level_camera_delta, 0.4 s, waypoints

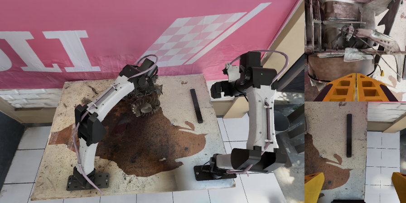R 315 597 453, -3 89 46, 100 -1 8, 94. L -43 701 542, 12 90 41, 97 -20 16, 0. Camera 917, -2 83 56, 100 2 0

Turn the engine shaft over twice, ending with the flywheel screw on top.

R500500500500500500500 L441507488499501508500
